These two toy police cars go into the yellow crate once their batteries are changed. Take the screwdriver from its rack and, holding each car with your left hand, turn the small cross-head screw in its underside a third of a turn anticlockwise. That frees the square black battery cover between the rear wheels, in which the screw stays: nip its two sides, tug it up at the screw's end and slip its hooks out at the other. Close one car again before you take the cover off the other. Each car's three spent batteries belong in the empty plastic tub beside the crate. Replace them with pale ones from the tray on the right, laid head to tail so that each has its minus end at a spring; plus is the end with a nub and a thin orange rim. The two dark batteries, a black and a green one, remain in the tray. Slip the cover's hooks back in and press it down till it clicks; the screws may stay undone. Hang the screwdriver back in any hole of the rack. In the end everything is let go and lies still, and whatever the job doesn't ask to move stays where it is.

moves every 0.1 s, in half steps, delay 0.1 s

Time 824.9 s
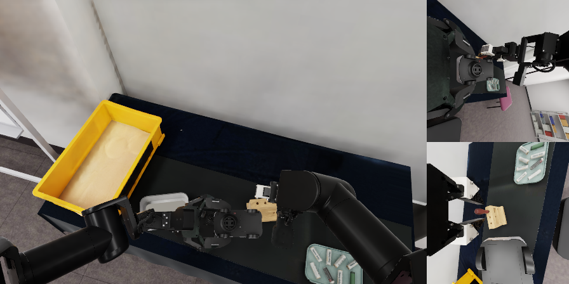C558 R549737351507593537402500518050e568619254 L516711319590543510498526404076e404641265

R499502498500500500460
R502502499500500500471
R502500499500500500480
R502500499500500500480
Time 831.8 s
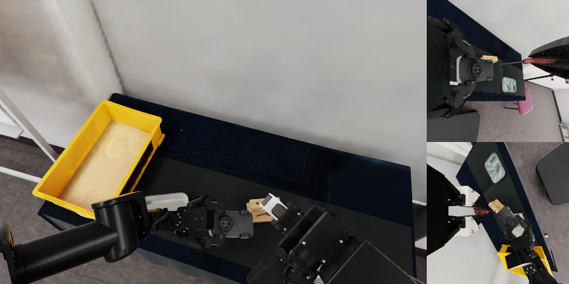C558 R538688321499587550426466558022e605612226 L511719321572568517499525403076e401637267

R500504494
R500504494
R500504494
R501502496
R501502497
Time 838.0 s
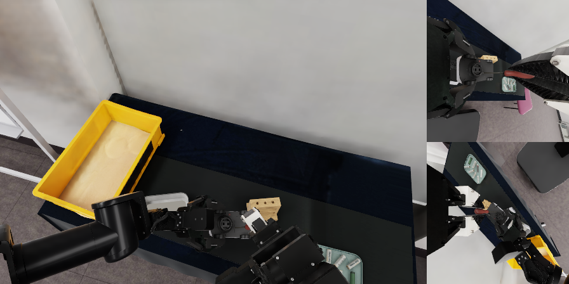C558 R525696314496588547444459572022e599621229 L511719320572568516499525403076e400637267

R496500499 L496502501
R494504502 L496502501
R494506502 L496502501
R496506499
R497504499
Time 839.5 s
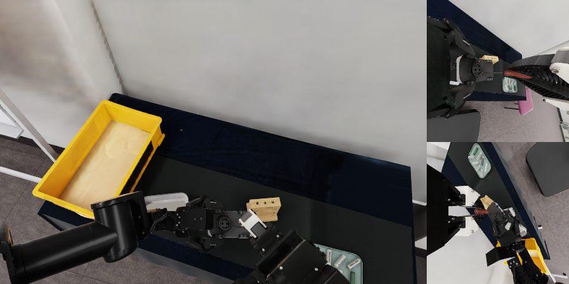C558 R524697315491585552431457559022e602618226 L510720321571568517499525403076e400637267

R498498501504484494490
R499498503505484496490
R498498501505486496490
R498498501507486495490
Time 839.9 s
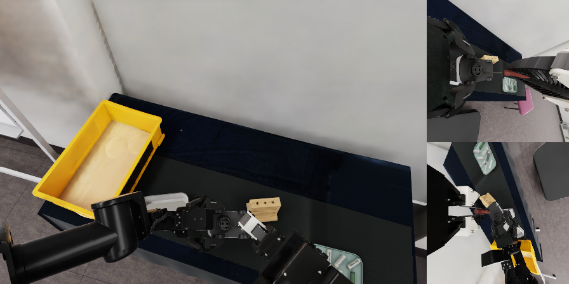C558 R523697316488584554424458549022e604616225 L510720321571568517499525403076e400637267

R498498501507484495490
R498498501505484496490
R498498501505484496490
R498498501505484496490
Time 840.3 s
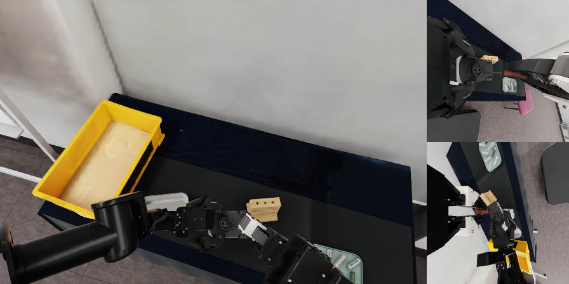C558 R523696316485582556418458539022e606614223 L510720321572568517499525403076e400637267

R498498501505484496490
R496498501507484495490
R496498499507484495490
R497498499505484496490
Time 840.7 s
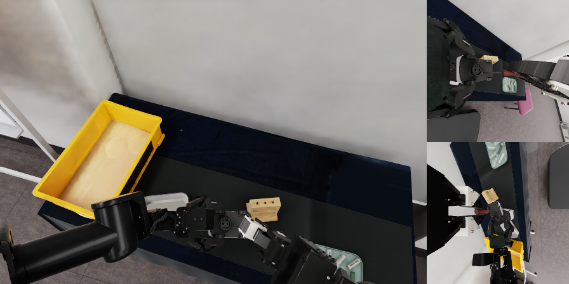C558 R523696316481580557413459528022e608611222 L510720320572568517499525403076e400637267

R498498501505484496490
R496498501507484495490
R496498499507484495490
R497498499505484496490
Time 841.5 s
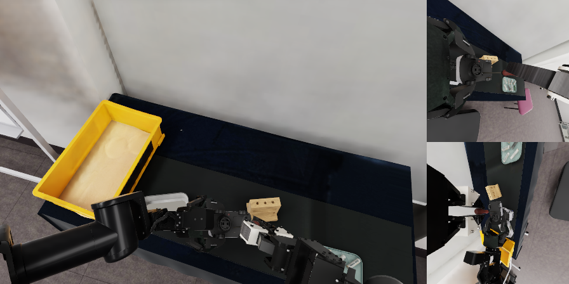C558 R522696316473577558407463506022e610608221 L511719320572568516499525403076e400637267

hold
hold
R497500499502494499490
R497500499506486498490
R497500499506484498490
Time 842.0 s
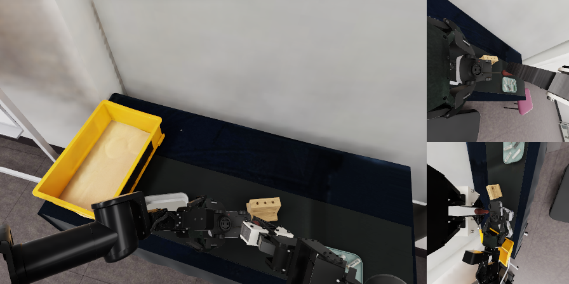C558 R521696316472576558407464502022e610607220 L511719320572568516499525403076e400637267

R498500501506484498490
R498500501506484498490
R497500499506484498490
R497500499506484498490
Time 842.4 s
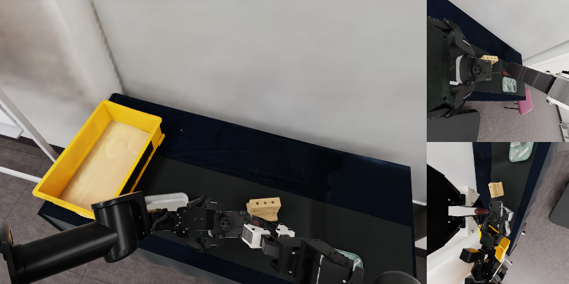C558 R521696316466574558407466490022e611605219 L511719320572568517499525403076e400637267

R497500499506484498490
R497500499506484498490
R497500499506484498490
R499500498508484497490
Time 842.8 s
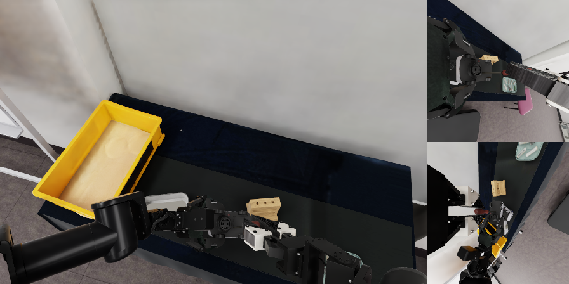C558 R521696316461572557408468478022e612604219 L511719320572568517499525403076e400637267

R499500498508484497490
R499500498506484498490
R498500501505484496490
R497500499505484496490
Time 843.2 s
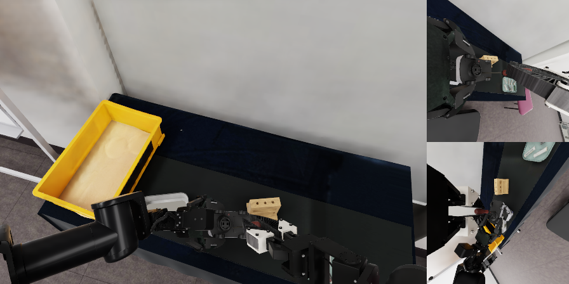C558 R521696316456570556410471467022e613603218 L511719320572568517499525403076e400637267

R499500498506484498490
R499500498506484498490
R499500498508484497490
R499500498508484497490
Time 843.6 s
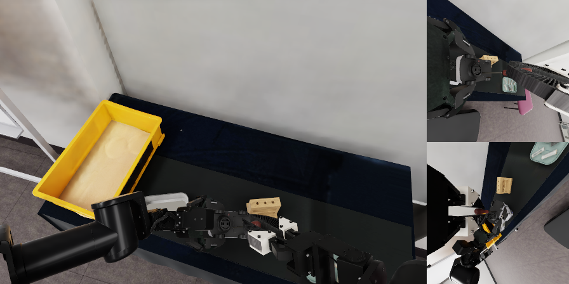C558 R520696316451569554414474455022e613601218 L510719320572568517499525403076e400637267

R499500498506484498490
R499500498506484498490
R499500498506484498490
R499500498506484498490
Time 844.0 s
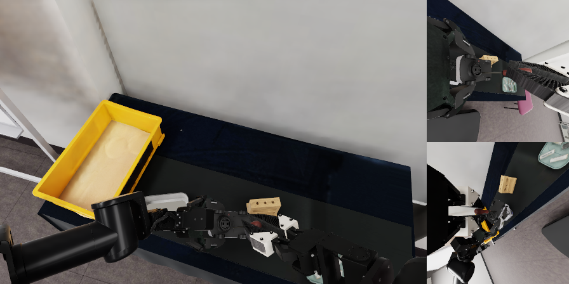C558 R520696316447567551420478445022e613601218 L511719320572568517499525403076e400637267

R499500498508486497490
R499500498508486497490
R499500498508484497490
R500500500504490499490
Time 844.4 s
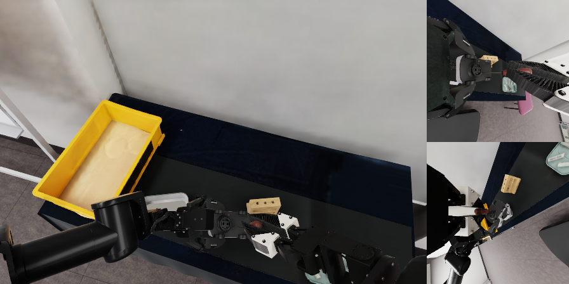C558 R520696315442565549426483436022e613600218 L511719320572568517499525403076e400637267

hold
hold
hold
R500500500503494497490
R497502499505488496490
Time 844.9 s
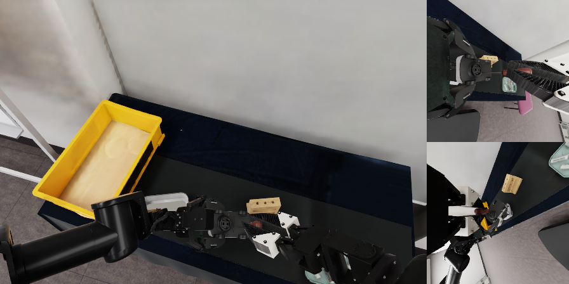C558 R520696315441565548428484433022e613600218 L511719320572568516499525403076e400637267

R497502499508484497490
R499502498508484497490
R499502498505486496490
R499502498505486496490
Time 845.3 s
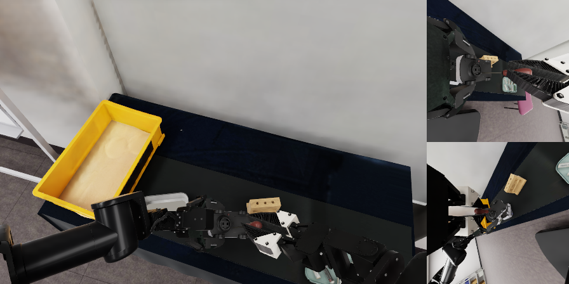C558 R519696315438564545435489425022e613600218 L510720320572568517499525403076e400637267

R499502498508486497490
R499502498508486497490
R499502498507486495490
R499502498507484495490
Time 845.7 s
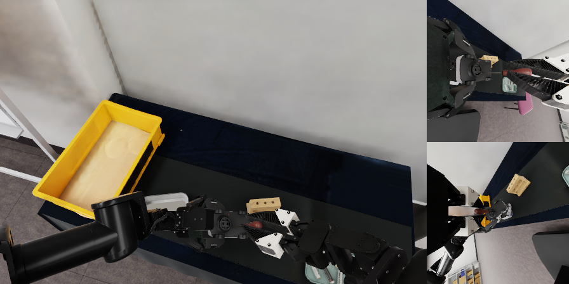C558 R519696314435564541443494418022e613600219 L510720320572568517499525403076e400637267

R499502498508484497490
R499502498508486497490
R499502498507486495490
R499502498507486495490
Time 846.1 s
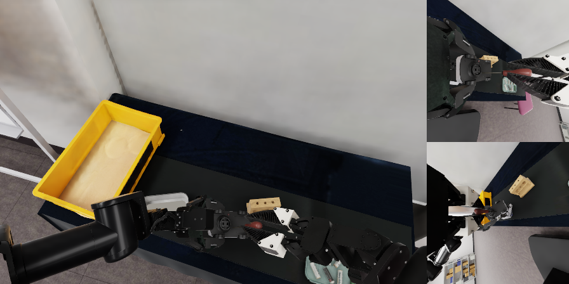C558 R519696314432563537452500412022e612600220 L510720320572568517499525403076e400637267

R499502498508486497490
R499502498508486497490
R499502498507484495490
R499502498507484495490
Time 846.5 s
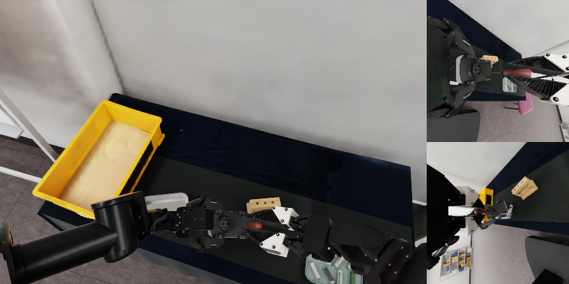C558 R519696313430563533461506408022e612600221 L510720320572568517499525403076e400637267

R501502497508486497490
R501502497508486497490
R499502498507486495490
R499502498507486495490
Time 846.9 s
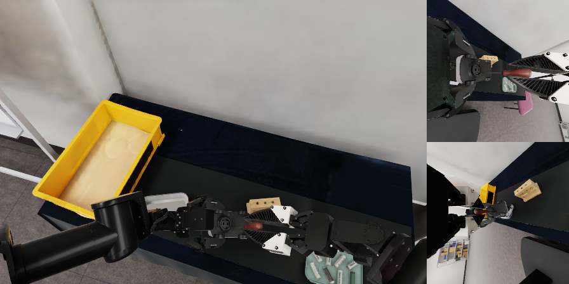C558 R519696313428563529472512405022e611600223 L511719320572568516499525403076e400637267

R499502498508484497490
R501502497508484497490
R501504497508486497490
R499504498507486495490
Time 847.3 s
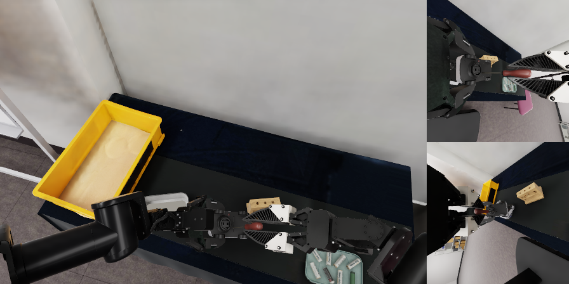C558 R519696312427563525482517403022e610600225 L511719320572568516499525403076e400637267

R500502500503492497490
hold
hold
hold
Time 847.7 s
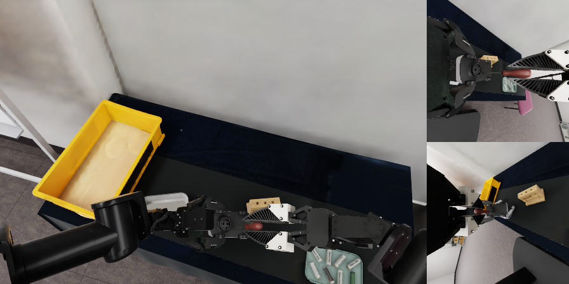C558 R519696312426564522487519403022e609600226 L510719320572568516499525403076e400637267

R502502499504494499490
R501502497508486497490
R501504497507484495490
R499504498507486495490
R499504498507486495490
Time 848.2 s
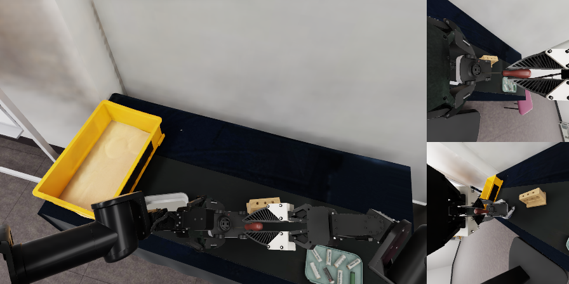C558 R519696312426565519496524403022e608601228 L510719320572568516499525403076e400637267

R501502497507486495490
R501502497507484495490
R501502497509484495490
R501504497509486495490
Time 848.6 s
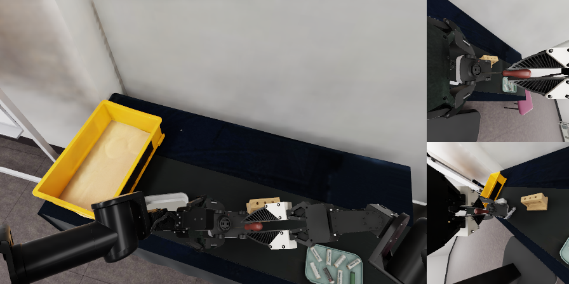C558 R519697311426566514507529405022e607601230 L510720320572568517499525403076e400637267

R501504497508486497490
R501502497508484497490
R501502497507484495490
R501502497507486495490
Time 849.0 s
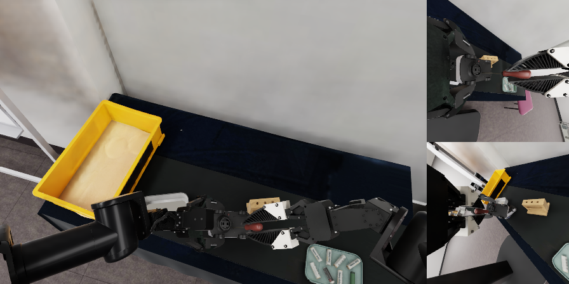C558 R519697311427567510518534408022e605602232 L510720320572568517499525403076e400637267

R501502497509486495490
R501502497509484495490
R502502499507484495490
R502502499507484495490
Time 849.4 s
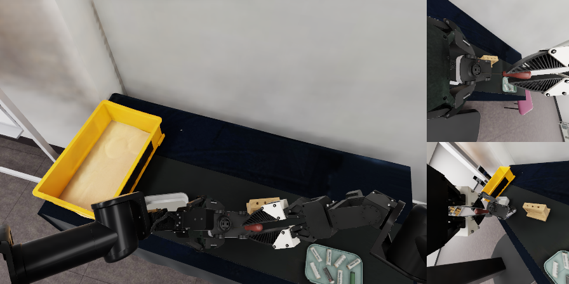C558 R519697310428569506529538412022e603602235 L510720320572568516499525403076e400637267

R502502499509484495490
R501502497509484495490
R502502499507486495490
R500502500503492497490
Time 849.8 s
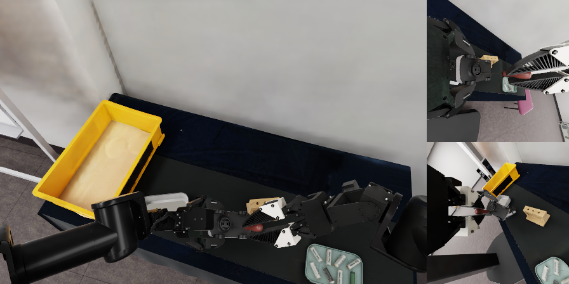C558 R519697310429571502539542418022e601602238 L510720320572568516499525403076e400637267

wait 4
R502500499
R502498499
R502496499498504501490
R502496499497510503490
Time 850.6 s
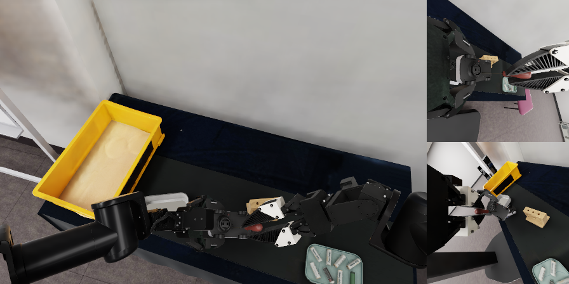C558 R519697310430572501541542419022e600602239 L510720320572568516499525403076e400637267

R503494501495514504490
R503494501493514505490
R504492499495508504490
R506490498
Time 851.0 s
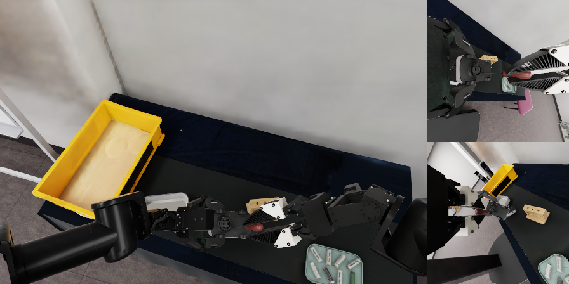C558 R519697310429570504534540415022e603601236 L511719320572567516499525403076e400637267

R511480494 L496502501
R513472493 L494504502
R511472494 L493506505
R504480501 L494506502
